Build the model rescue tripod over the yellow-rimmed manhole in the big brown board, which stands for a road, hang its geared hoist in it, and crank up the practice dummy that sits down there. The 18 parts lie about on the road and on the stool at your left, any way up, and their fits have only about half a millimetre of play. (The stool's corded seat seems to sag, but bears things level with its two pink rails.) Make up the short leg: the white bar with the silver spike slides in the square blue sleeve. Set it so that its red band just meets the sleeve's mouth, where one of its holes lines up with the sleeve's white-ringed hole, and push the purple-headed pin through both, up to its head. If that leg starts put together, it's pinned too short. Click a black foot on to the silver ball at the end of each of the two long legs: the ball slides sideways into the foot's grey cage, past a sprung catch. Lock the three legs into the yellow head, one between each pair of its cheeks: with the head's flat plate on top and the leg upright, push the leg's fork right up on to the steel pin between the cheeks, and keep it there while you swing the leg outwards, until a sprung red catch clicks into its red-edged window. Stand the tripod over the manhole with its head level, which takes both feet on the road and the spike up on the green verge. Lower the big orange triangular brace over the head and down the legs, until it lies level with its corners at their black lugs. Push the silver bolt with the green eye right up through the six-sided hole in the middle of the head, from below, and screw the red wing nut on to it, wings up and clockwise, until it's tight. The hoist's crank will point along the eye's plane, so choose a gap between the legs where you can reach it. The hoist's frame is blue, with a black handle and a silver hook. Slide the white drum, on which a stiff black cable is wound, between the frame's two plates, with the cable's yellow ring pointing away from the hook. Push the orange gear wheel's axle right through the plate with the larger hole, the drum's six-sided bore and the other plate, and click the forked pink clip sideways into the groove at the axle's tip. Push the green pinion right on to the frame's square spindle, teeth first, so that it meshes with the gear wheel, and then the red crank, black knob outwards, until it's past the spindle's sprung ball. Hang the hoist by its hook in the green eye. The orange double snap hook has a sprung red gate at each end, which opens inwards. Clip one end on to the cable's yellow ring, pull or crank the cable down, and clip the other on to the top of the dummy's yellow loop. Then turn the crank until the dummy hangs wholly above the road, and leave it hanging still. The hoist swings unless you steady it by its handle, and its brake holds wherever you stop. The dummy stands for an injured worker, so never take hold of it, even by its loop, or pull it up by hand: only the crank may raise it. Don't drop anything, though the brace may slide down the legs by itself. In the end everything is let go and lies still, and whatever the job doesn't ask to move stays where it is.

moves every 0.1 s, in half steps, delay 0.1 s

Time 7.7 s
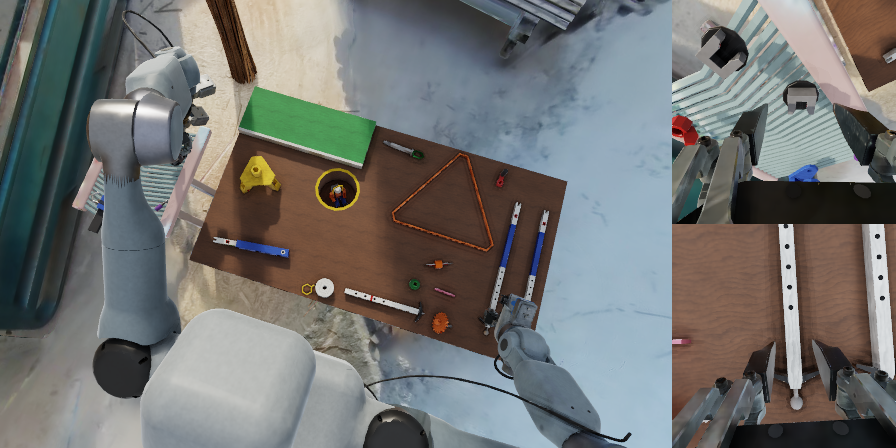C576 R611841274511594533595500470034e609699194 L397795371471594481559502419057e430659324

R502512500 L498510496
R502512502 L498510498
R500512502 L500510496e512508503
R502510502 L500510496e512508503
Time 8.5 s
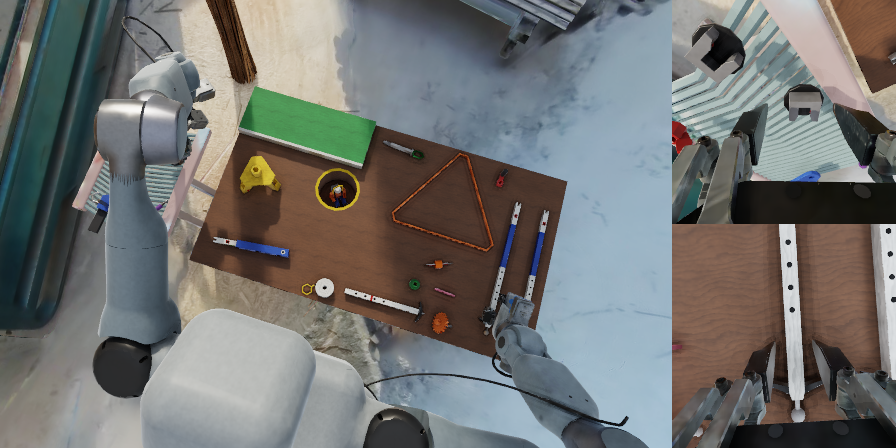C576 R612845275511594533595499469034e610699200 L396798370471594481559502419057e431661325

R502512502e505494528 L500510496
R504510502 L500512496
R502508504 L500510496
R500506502500500500466 L502506496500500500460
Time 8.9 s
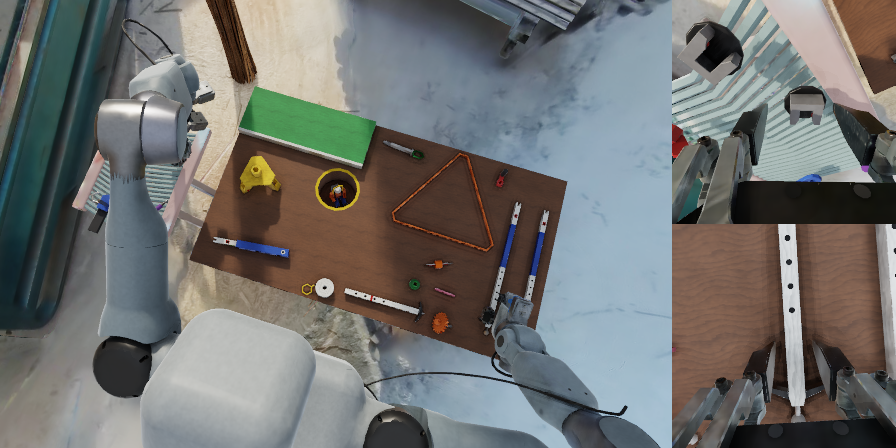C576 R612847276511594533595499469034e611699203 L395800370471594481559502419057e431662325

R500504500500500500466 L502504498500500500460
R500502498500500500476 L504502498498500500460
R500502500500500500487 L502502498500500500466
R500502500500500500487 L502502498500500500466
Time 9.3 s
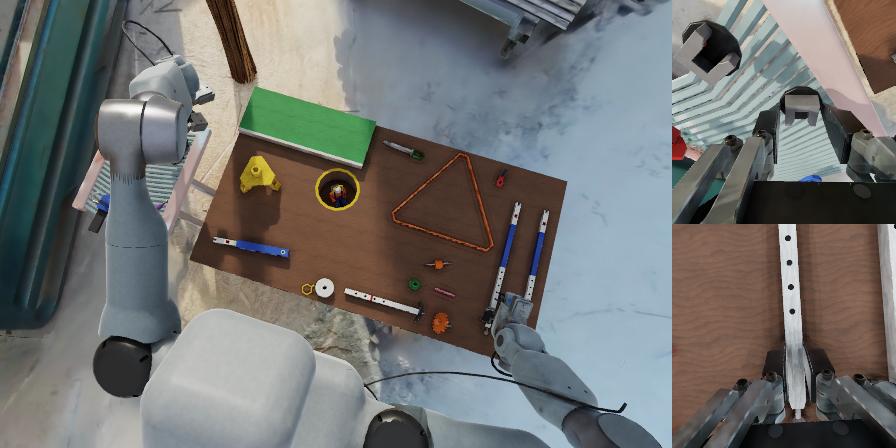C576 R612847276511594533595499470014e611699204 L395800370471594481559502419035e431662326

R500500500500500500487 L500500500500500500466
hold
hold
hold
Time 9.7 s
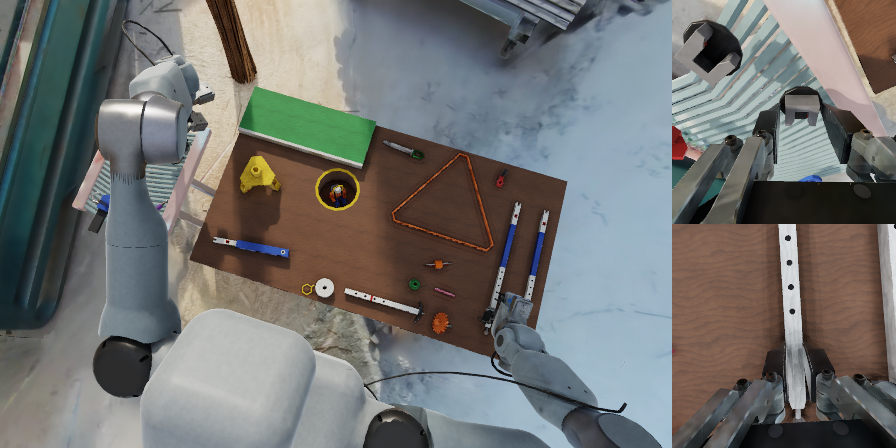C576 R612846275512594533595499470014e610699200 L395800370471594481559502419035e431662326

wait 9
R494470504502498498490
R488442509504496496490
R483436513506496498490
R463448530510490492490
R448460540515484485490
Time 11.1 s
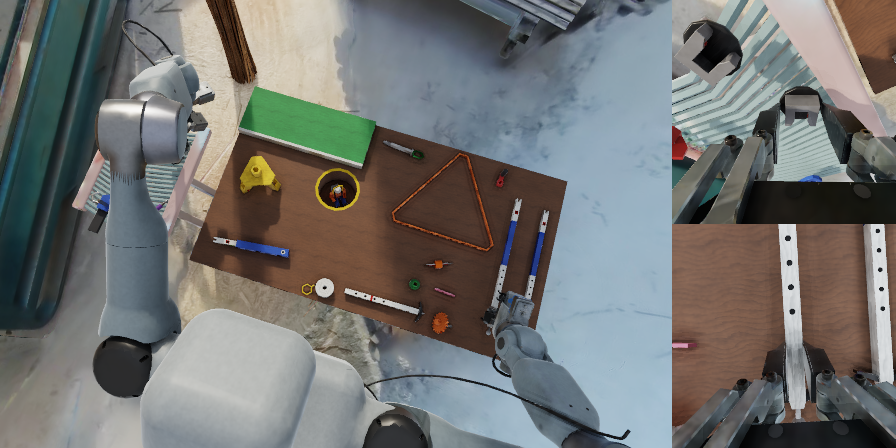C576 R611837277515592536596495473014e609698193 L395800370471594481559502419035e431662326

R430464543517480485490
R431470533513480485490
R433470533513480485490
R434468535515478485490
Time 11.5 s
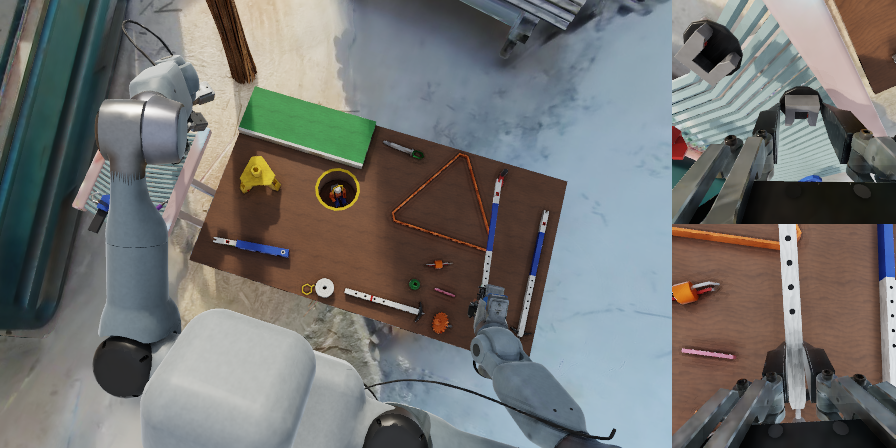C576 R599830286520585549598485486014e609698194 L395800370471594481559502419035e431662326

R435470529515478485490
R435472527513480485490
R435472525513480485490
R435470525515478485490
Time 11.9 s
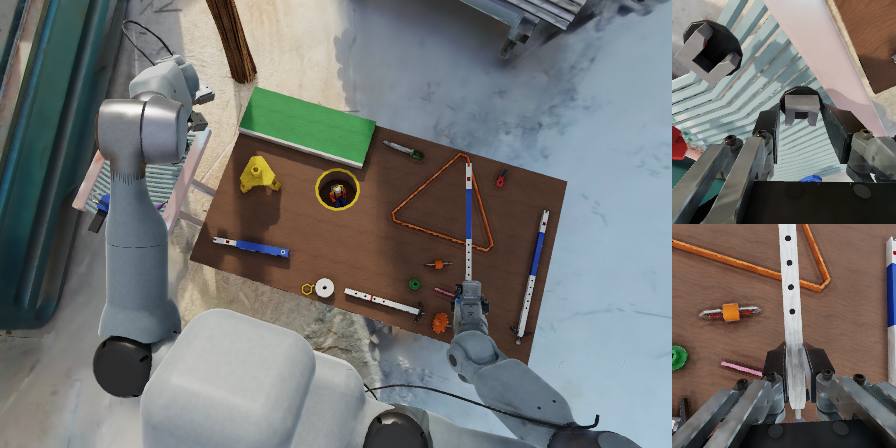C576 R588824292522576561596474498014e610699200 L395800370471594481559502419035e431662326

R439470521515480485490
R439472521513480485490
R439472521513478485490
R439470519513478485490
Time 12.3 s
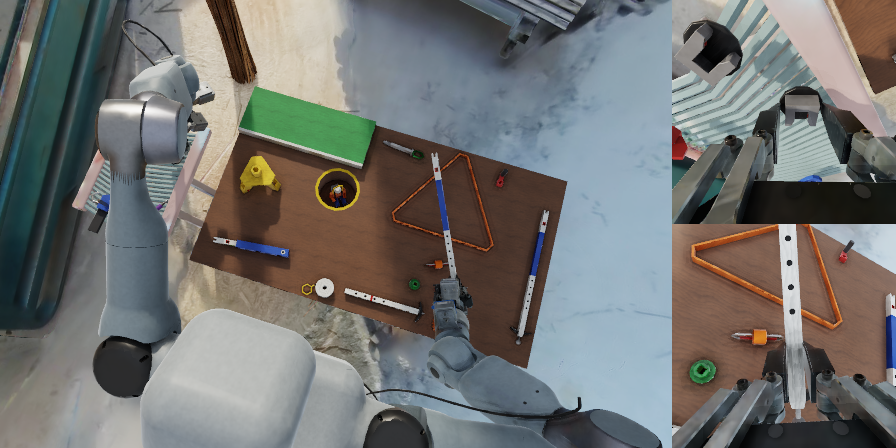C576 R576817298520565573591460510014e611700211 L395800370471594481559502419035e431661325

R447474514511482487490e503504560 L510472496498498496490
R451478514512484489490e501502564 L520444493498496494490
R461480514510486492490 L520436499500496494490
R462482512510486492490 L538460488495494488490
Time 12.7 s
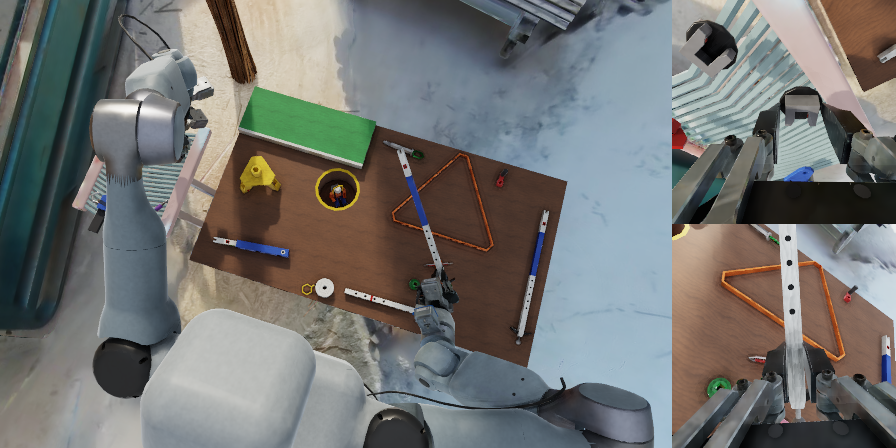C576 R569813301517558579587453516014e612701219 L399792369475595479560499420035e430658324

R462480512510486490490 L557480475489490482490
R462482510510486490490e494506554 L563488475489488480490
R462480510510486490490e493504556 L563486481491488480490
R460480512510484490490 L567486479491488478490
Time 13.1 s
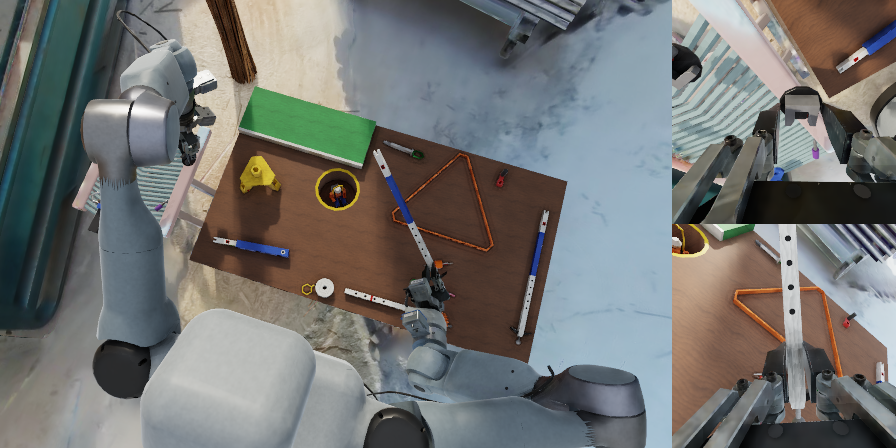C576 R562809303514551585581445520014e611702227 L411790364489595470564484425035e429656322

R464480510510486492490 L565488481491488480490
R464482508510486492490 L563488481491488480490
R464480510512486489490 L567486479489488478490
R464482510510486490490 L563486479489488478490
